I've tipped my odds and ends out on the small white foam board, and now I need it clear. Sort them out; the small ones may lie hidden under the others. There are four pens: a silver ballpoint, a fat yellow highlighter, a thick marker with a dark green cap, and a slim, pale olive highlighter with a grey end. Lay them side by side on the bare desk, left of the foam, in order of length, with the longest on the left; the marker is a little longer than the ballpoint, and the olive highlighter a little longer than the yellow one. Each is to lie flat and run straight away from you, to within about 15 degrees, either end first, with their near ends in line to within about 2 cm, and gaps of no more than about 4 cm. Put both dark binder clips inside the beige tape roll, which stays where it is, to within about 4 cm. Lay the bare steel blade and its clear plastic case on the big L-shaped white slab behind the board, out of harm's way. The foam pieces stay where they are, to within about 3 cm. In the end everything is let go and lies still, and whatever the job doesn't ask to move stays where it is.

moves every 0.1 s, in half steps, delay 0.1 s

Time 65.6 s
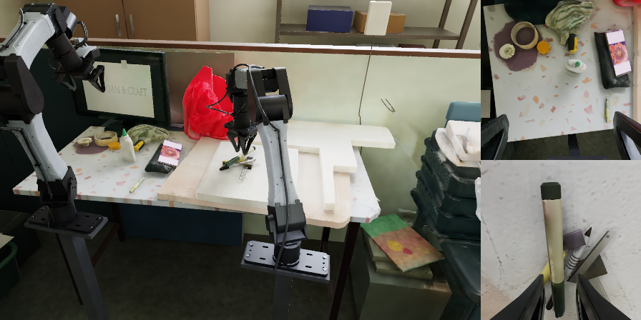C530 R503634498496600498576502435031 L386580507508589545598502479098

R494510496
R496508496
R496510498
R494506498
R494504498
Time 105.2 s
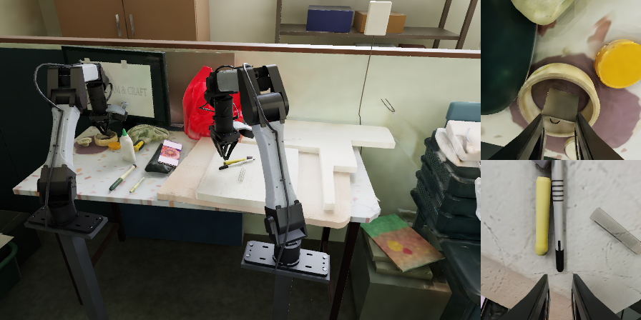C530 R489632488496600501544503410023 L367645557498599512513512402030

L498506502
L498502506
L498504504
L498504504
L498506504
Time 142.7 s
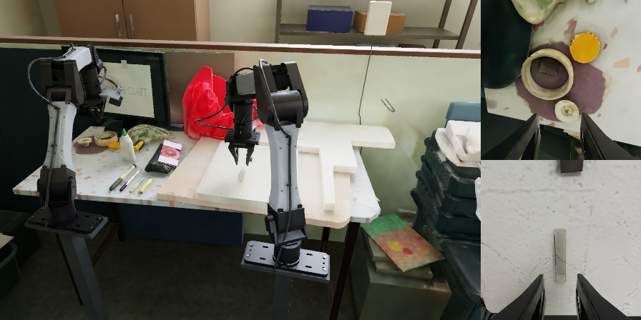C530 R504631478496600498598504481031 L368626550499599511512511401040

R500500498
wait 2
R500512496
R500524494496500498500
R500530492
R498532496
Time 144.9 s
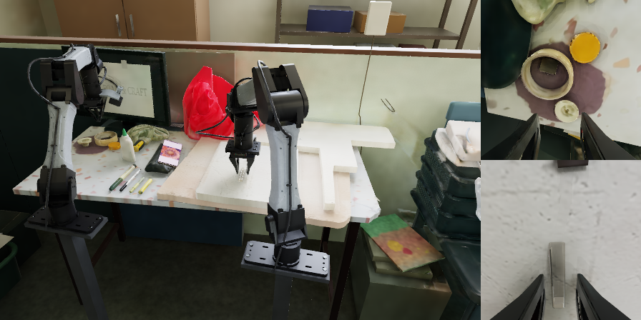C530 R504641478496600499598504482031 L368626550499599511512511401040

R498518496494500498500
R498510498
hold
hold
R498502500500500500478
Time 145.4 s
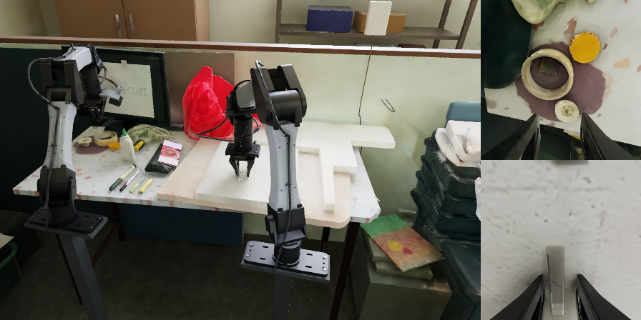C530 R504642477496600498598503482031 L368626550499599511512511401040

R500502500500500500478
R500502498498500500490
hold
hold
hold
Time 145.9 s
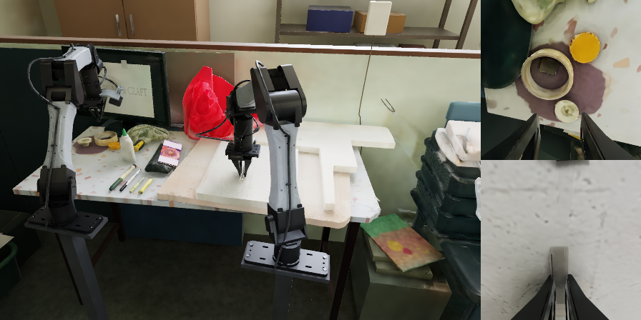C530 R504642478496600498598503482012 L368626550499599511512511401040

R496480508502500502505
R494458516506500502500
R494436518508500504500
R491416524512500504500
R491430522512500504500
R491448522514500504500
R494460518512500504500
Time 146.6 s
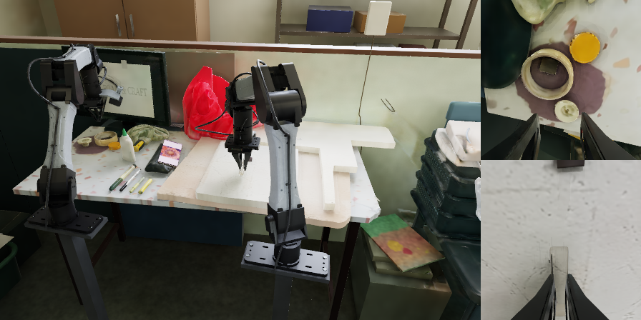C530 R504636478497600496598502482012 L368626550499599511512511401040

R494464516512500504500
R494464516512500504500
R494464516512500504500
R496468512510500504500
R498474508508500504500
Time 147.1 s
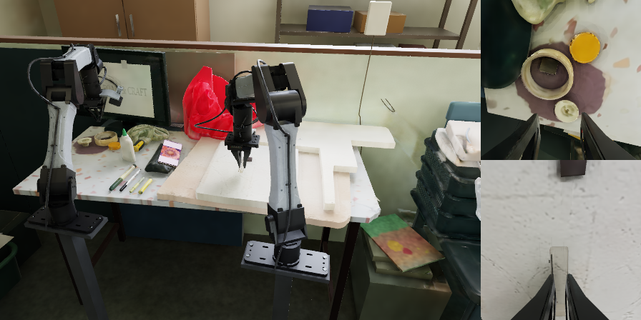C530 R504633479496600499598504482012 L368626550499599511512511401040

R498482504506500502500
R498492502
hold
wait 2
R518502512500494498500 L520502495500496498500
R535502525502488496500 L540502491500492496500
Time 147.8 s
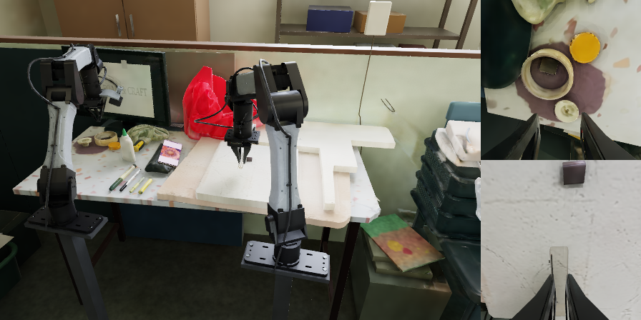C530 R504631481495600502598505483012 L369627550499599510512510401040

R553504539502480492500 L566500484500486492500
R571510548500474488500 L584484482504482490500
R577518552498468484500 L591470480508476488500
R579528548494466482500 L591464480510474488500
R579530546494464482500 L589468478510472486500
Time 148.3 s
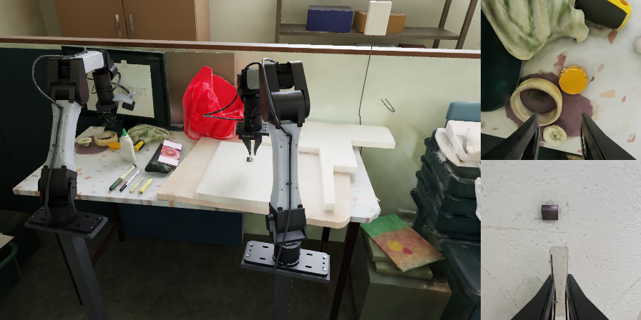C530 R516628491500600507600501496012 L385629547501599510521510403040

R579528548494464482500 L589474476508470486500
R579526548494464482500 L589476474506470484500
R579528548494464482500 L589476474506470484500
R579530548494464482500 L587474474506470484500
R581530548494464482500 L587474472506470484500
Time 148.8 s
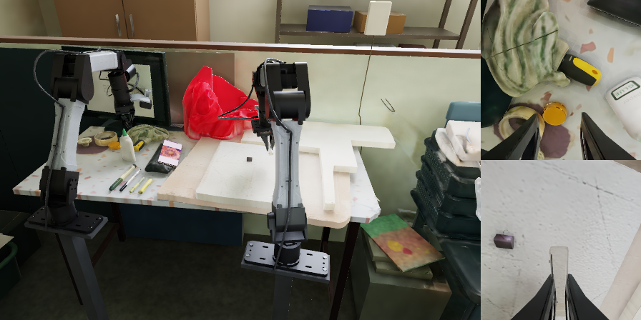C530 R529629500507599508599492512012 L402629544505599513533510406040

R581530550494462482500 L587474470506470484500
R579530552496464482500 L585476466504470484500
R579530552496464484500 L583476462504470484500
R579532552494464484500 L581476462504470484500
R579532552494464484500 L579476460504468484500
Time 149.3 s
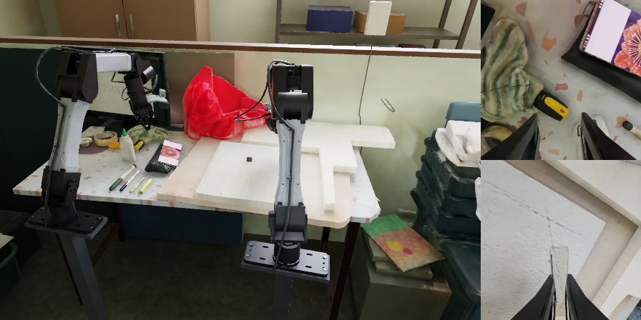C530 R543628510514598513594483531012 L419629538509598516547510412040

R579534552494464484500 L579476458504468484500
R579536550494464484500 L577476456504470484500
R579536550494466484500 L575476456504470484500
R579538548492466484500 L573476456504470486500
R579538548492466484500 L573478458504468486500
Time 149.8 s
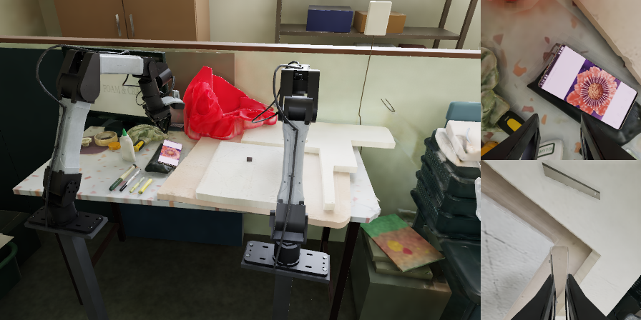C530 R558628522520596519584473547012 L437629531513597519559507420040

R579540548492466484500 L571478460504468486500
R579542548492466486500 L567478460504468488500
R577550546492466486500 L565478462506468488500
R573558544490468488500 L565478462506468488500
R555576531488476492500 L565478462506468488500
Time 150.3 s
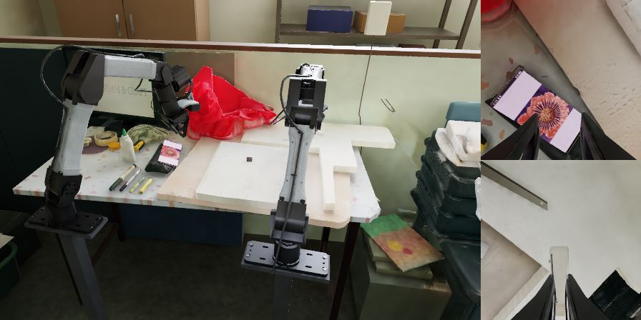C530 R574629534526593526570463561012 L456628522518596522571503430040

R535592521488484496500 L565478464506466488500
R518582508488490500500 L565478466506466488500
R510564502490494502500 L565480468506466488500
R508550498492496502500 L569480474506466488500
R508546498492498502500 L573482478508468488500
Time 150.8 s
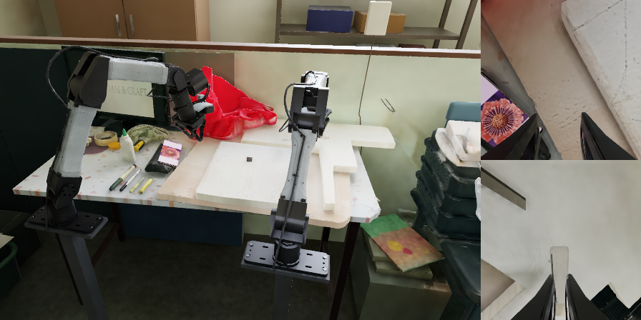C530 R576635536527593526566463565012 L471626513520594527581499441040

R508546496492498504500 L577488480508468488500
R508546496492498504500 L575496478506468490500
R508542496494498504500 L575498478506466490500
R504526498 L575496480506466488500
R500514498 L573494478506466488500
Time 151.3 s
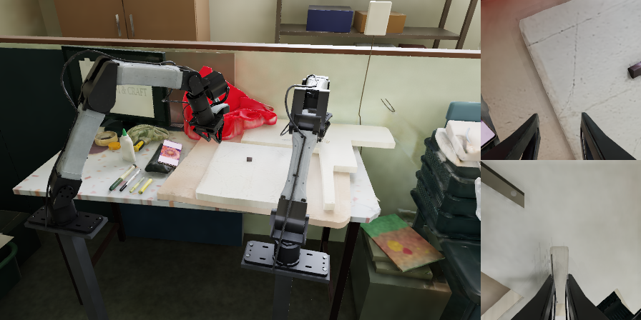C530 R578639536526593524566464566012 L486626506522592531588495452040

R496510496 L571494478504468490500
R496510496 L571496478504468490500
R496510496 L569498480506468490500
R498508496 L546500489506474492500
R498504498 L540502495506478494500
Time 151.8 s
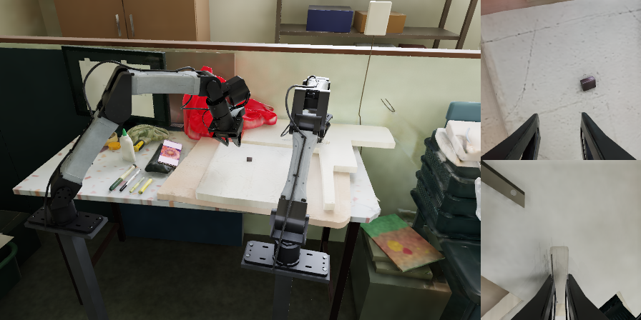C530 R577640536525594524566465567012 L501626499523591535593490465040

L534502501506480496500
L536504501506482496500
L532506497506484496500
L522504501506488496500
L514506508506490498500
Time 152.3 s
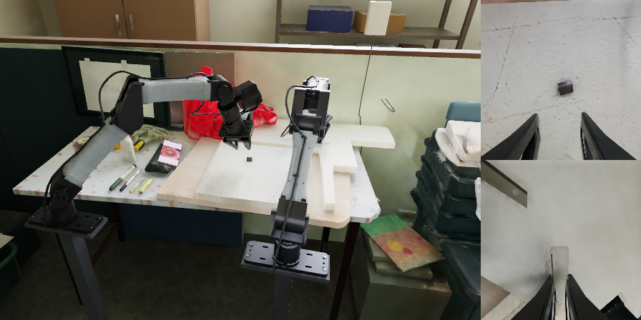C530 R577640536525594524566466567012 L508627497522590537595488472040

L508508514506492500500
L508512514506494500500
L506516514504496502500
L508516514504496500500
L510516516506496500500
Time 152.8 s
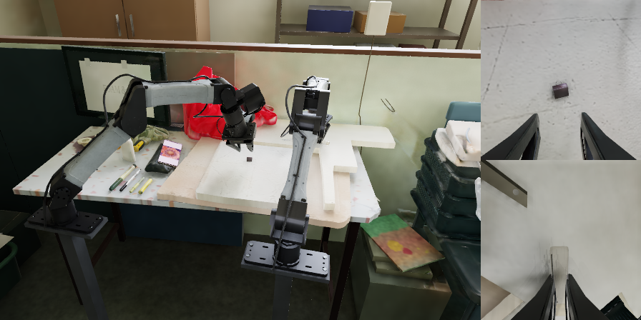C530 R577640536525594524566466567012 L509629498522590538596488473040

L508512514506496500500
L506508514504496500500
L504502512506496500500
L504498512506496498500
L502498512506496500500
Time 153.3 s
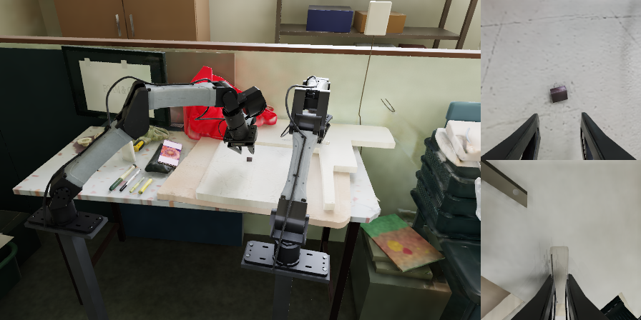C530 R577640536525594524566466567012 L510631498522590538596488473040

L502498512506496500500
L500498510
L498502506
L498502504
hold
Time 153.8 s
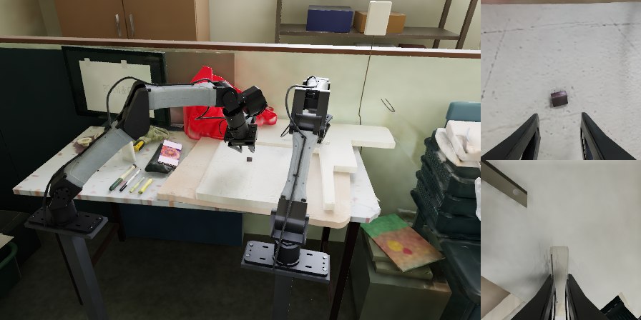C530 R577640536525594524566466567012 L510630500521589541596489474040

hold
hold
hold
L500514504
L498526508
L494536508
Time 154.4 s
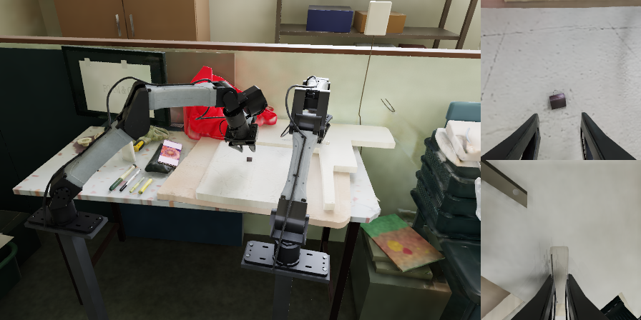C530 R577640536525594524566466567012 L512631500523588542596487474040

L490540504496500508500
L494532508496500506500
L496532510
L498520512
L500510514
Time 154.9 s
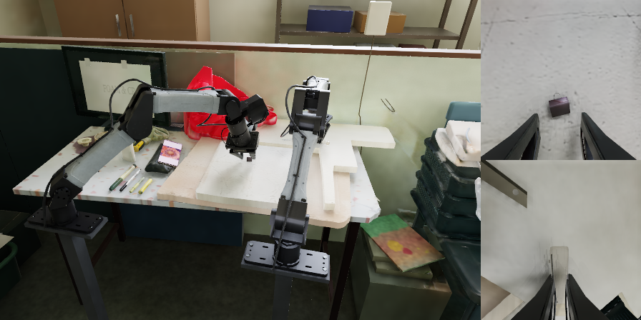C530 R577640536525594524566466567012 L511639500519589540596491475040

L502506516
L502504514
L502504512
L502504512
L504506512
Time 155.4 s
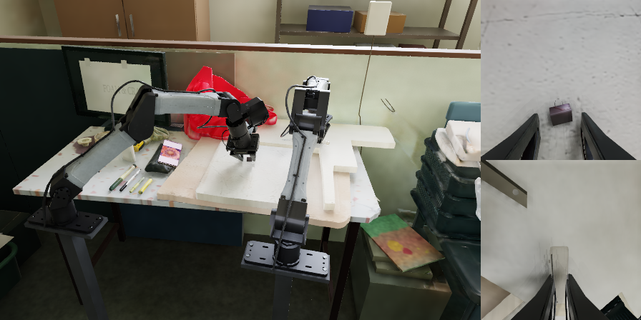C530 R577640536525594524566466567012 L512640501520589541596490475040

L506506514500502498500
L502506512
L500506510
L496506508
L496506508
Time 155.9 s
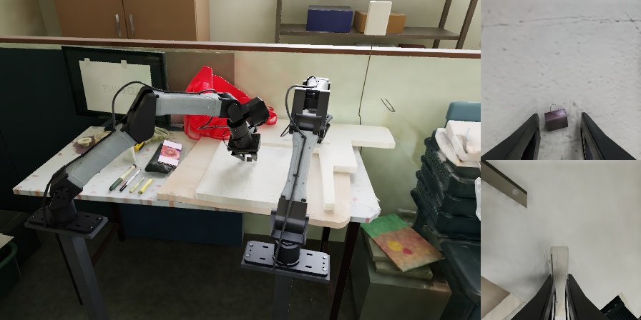C530 R577640536525594524566466567012 L513640502521589541596489475040

L496506508
L496506508
L496506506
L496506504
L498506502
L498506500
L498506500
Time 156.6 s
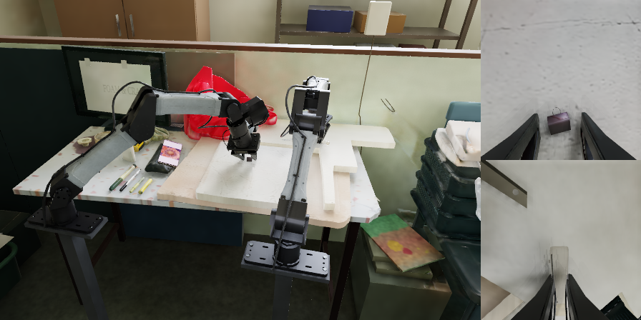C530 R577640536525594524566466567012 L513640503521589541596489474040

L498506500
L498504500
L498504500
L498504500
L498504500
L498504500
L498504500500500500473
L498504500500500500473
L498504496500500502487
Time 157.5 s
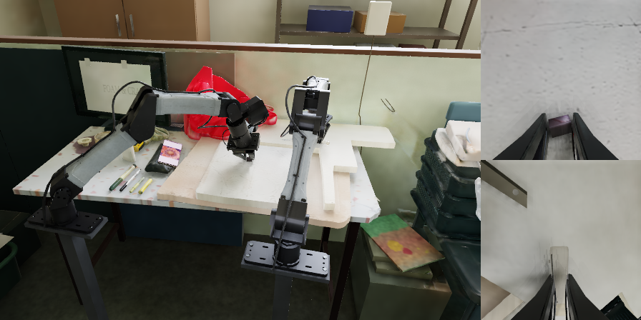C530 R577640536525594523566466567012 L512640504521589541596488475019

L498502492500502502494
L500502492500502502494
L500502492500502502494
L496480484500500500504
L495460476500500498500
L491438472502500496500
L491418468502500492500
L499418474504500490500
L508420482506500486500
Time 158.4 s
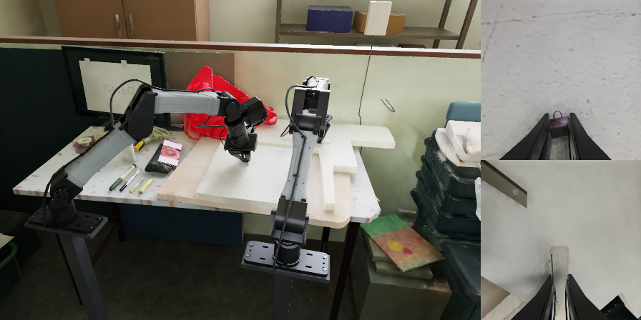C530 R577640536525594523566466567012 L509640501518590539596492475019

L510422488506500484500
L510422492506498486500
L512422492506498484500
L516418494506498482500
L516424496508500482500
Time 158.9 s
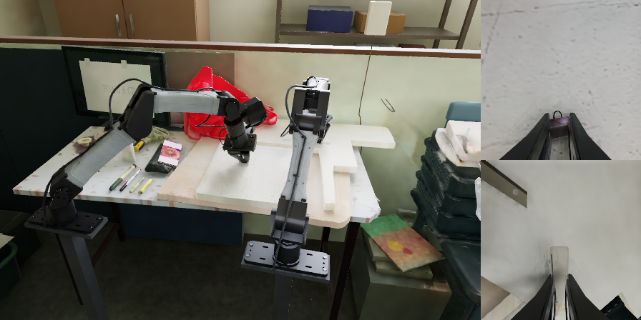C530 R577640536525594523566466567012 L509638500518590539596492475019

L514438498506500486500
L508462502504500492500
L502492504
L496512502
L496512502
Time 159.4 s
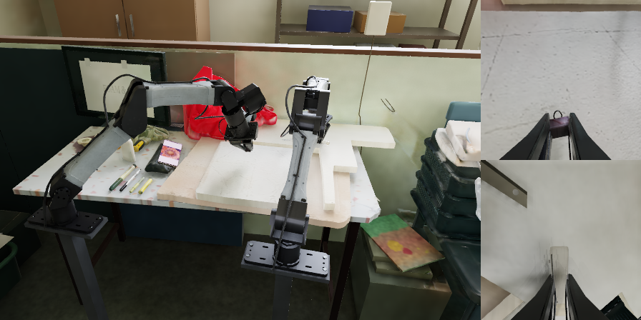C530 R577640536525594523566466567012 L511628500525588541595485474019

L496512502
L496512502
L496512502
L498512500
L498512500
L498510500
L498510500
L498510500
L498510500
L498510500
L498510500
L498510500
L498510500
L500506500
L500504500
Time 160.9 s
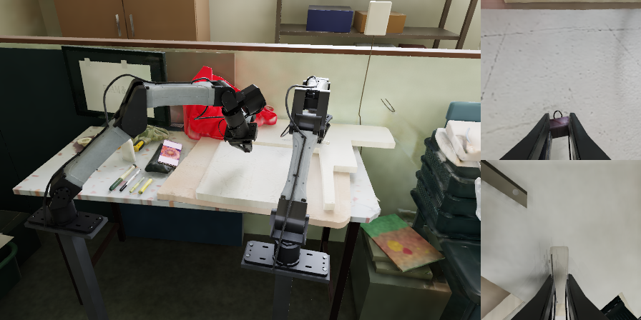C530 R577640536525594523566466567012 L511629500524588541596486474019

L502504502
R500502500 L484504510500504502500
L466504517500506504500
R500502500498500500514 L441496523500514506500
R500502500498500500514 L431460536502518500500
R500490500502500498509 L427432544502522496500
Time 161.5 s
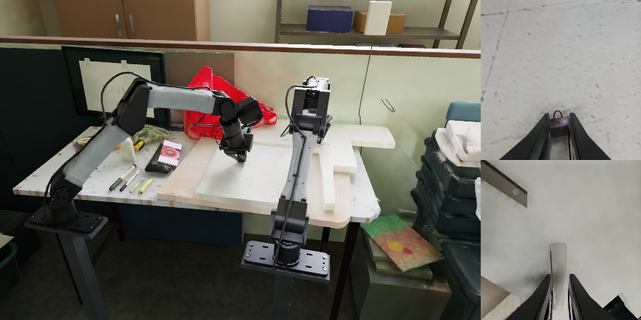C530 R577641535525594523566466567025 L501638503518590539595494470019

R502476504 L429430540502524496500
R502458502508500498500 L431446534500526498500
R502436502512500496500 L431460528500528502500
R502412504516500494500 L431466528498530502500
R500388502520500495500 L433462528500530500500
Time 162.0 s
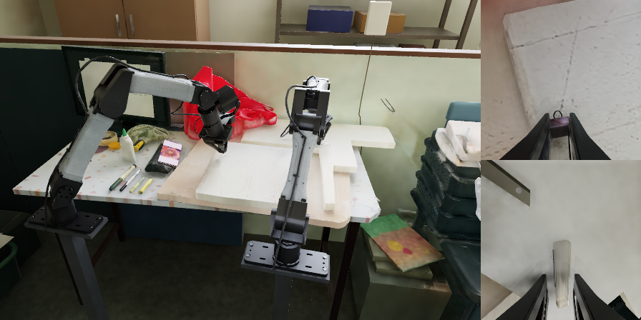C530 R577640535525594523566466567026 L486636510517592535592499460019

R495386478516512504505 L435458530500530498500
R489392454510522516505 L435458530500530498500
R486404440507532524524 L435458530502530498500
R490412440509536530522 L435462530502532500500
R490414438509540532533 L435462528502532500500
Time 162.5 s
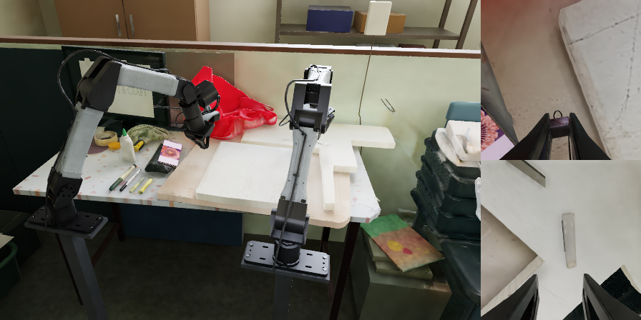C530 R575628526519596519576474559052 L470636517516594531585503448019

R486420432507540534523 L435462528502532500500
R480424433505540534532 L431464526500530500500
R476428429503540536522 L431466526500530500500
R476434435503538534513 L431466526500532500500
R478438437503536532500 L431466524502532500500
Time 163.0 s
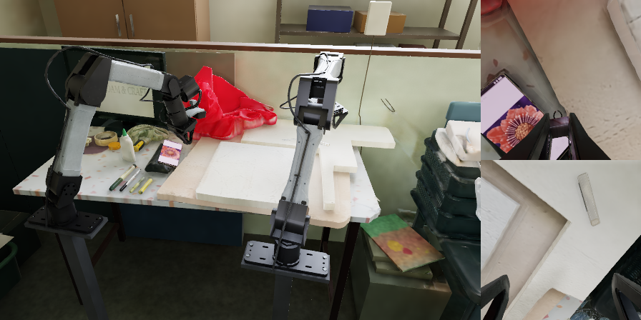C530 R573619512502599512592494538097 L454636525514595527577506436019

R483450460505526522500 L433466526502532500500
R487460478508514514500 L433464526502532500500
R488470490508506508500 L435466528502532498500
R490474490506504504500 L437464530504532498500
R494472490506504502500 L439462534506532498500
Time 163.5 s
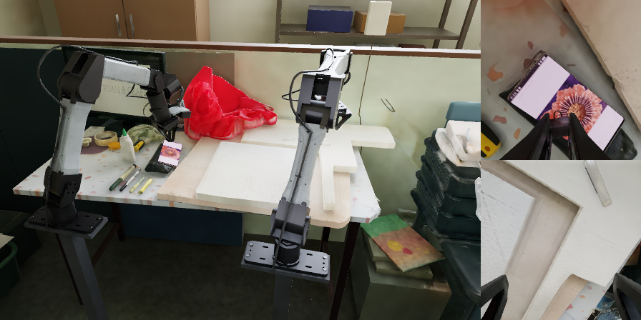C530 R571617507494599512596503528098 L437637530512597521566508425019

R496468492506502500500 L439460536506532498500
R498470494506502500500 L441460541508530498500
R500480496 L441462545508530498500
R502492500 L441470543506530498500
L441478543504530500500
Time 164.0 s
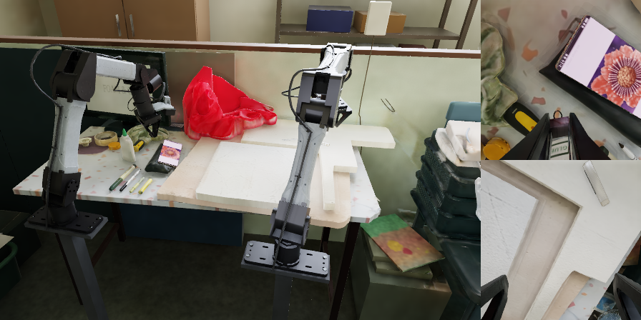C530 R571613506493599514596503527098 L421634536510598520554511417019

R502496502 L439486540502530500500
R502496502 L437488538502532500500
R502498504 L437486538502532500500
L435484540502530500500
L435484538504530500500
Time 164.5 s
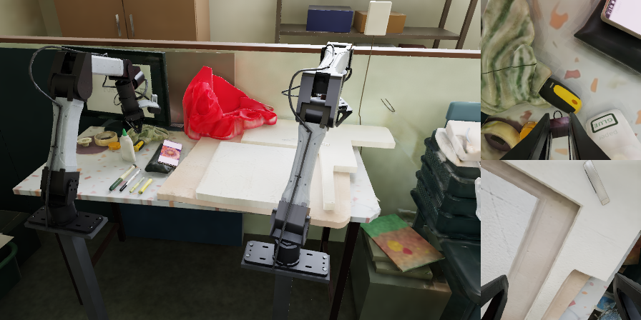C530 R571613506493599514596503527098 L404634542507599516541511409019

L435486538504530502500
L433486536504530502500
L431486538504530502500
L427486536504530504500
L425488536504528504500
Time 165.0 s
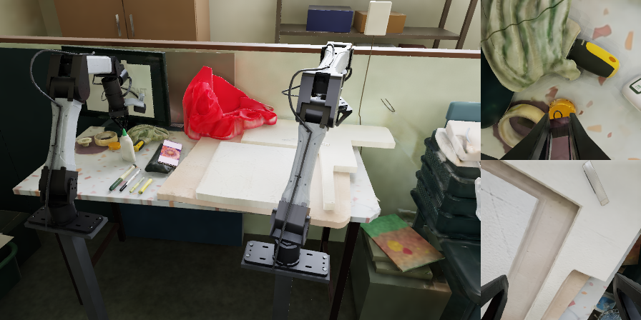C530 R571613506493599515596502527098 L388634548505599513526511404019

L425488536504528506500
L423488536504528506500
L423494538506528506500
L423498538506528506500
L431514532504528508500
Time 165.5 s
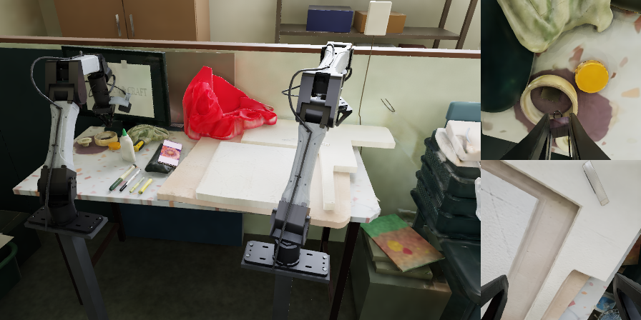C530 R571613506493599515596502527098 L372635554502599513511513401019

L441528529502528508500
L464522519502522504500
L482528514502516502500
L494526514506514502500
L498534508502512500500
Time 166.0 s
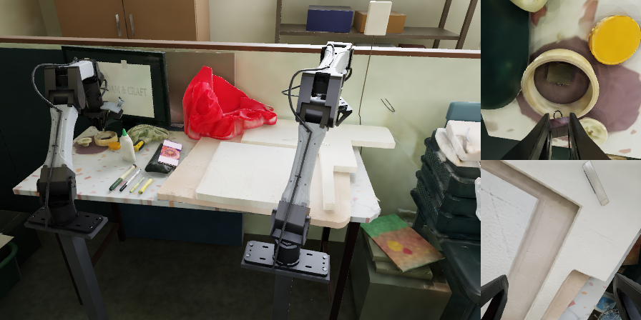C530 R571613506493599515596502527098 L364642558499599514499514401019

L500532498498510500500
L502516500500506498500
L502516498
L504516500
L504518502
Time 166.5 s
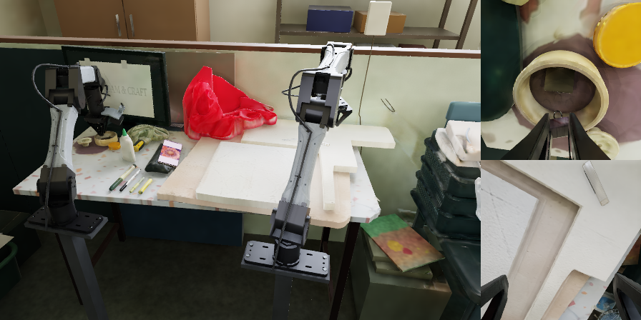C530 R571613506493599515596502527098 L363647558498599513495513401019

L504518500
L504520500
L504522500
L504518500
L504512500
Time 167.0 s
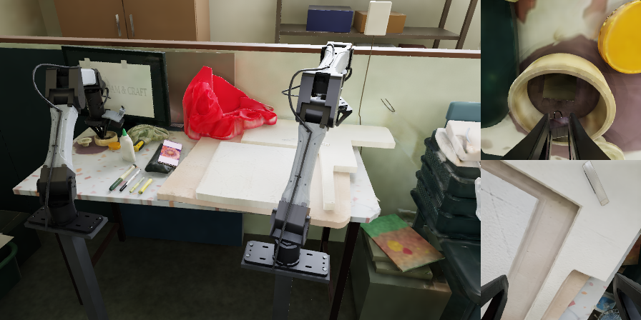C530 R571613506493599515596502527098 L363649558498599514495513401019

L504510498
L504510498
L504510498
L504508500
L504506500
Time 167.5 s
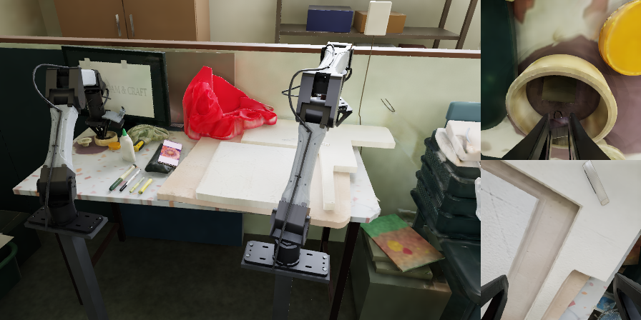C530 R571613506493599514596503527098 L363650558498599513495513401019

L504506500
L504502500
hold
hold
hold
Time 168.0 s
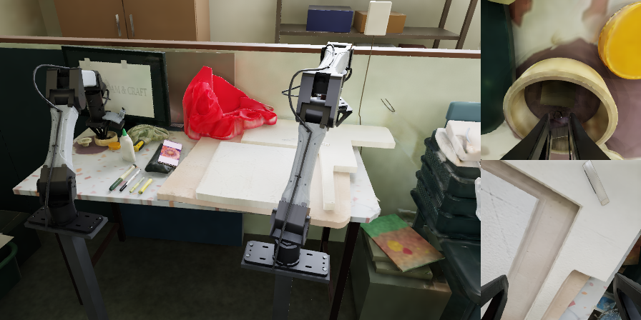C530 R571613506493599514596503527098 L364651558500599513494513401019

hold
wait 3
L498500500
L498502500
L498502500500500502514
L500500500500502502510
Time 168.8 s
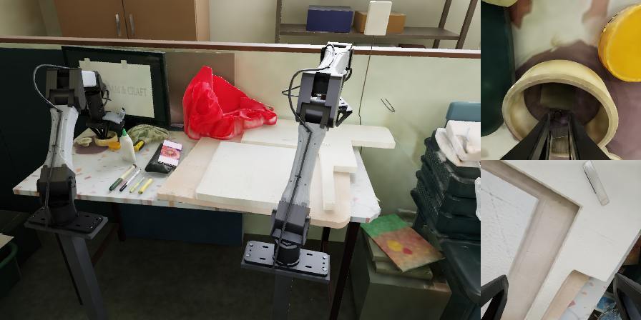C530 R571613506493599514596503527098 L364651558500599513494513401027

L500500500500502500505
hold
hold
hold
L500488502502500502500
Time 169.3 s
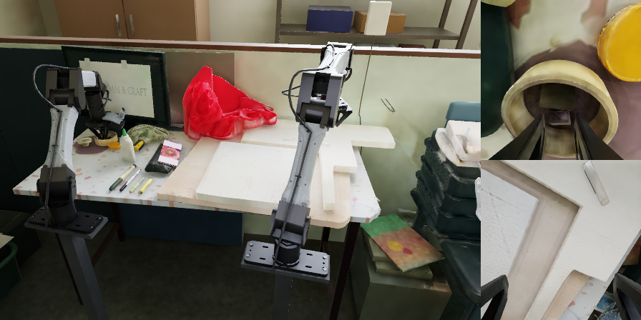C530 R571613506493599514596503527098 L364651558500599513494513401029

L500476502504500502500
L498454502508500502500
L498434504512500502500
L498410504516500502500
L498388504522500505500
L502378496518498502508
L506382484510496502508
L515398474502492500540
L519402474500486500540
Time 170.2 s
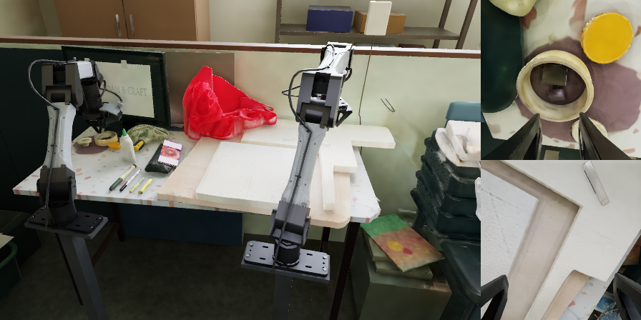C530 R571613506493599514596503527098 L365638552500599510495510401065

L523402475500484500540
L523404479504484500524
L520426493508488500511
L518442502510494502500
L514446508514496502500
